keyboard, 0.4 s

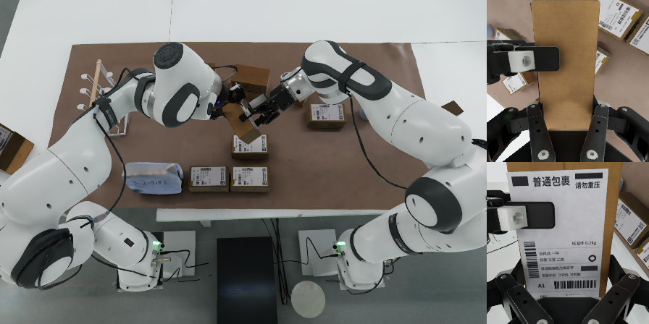R -3 841 461, -81 39 -45, 34 92 18, 88. L -42 826 506, 34 92 18, -81 39 -44, 55. Camera 1135, -1 93 37, 100 1 0

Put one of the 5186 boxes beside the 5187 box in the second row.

R> a1 f1 w1 L> x40
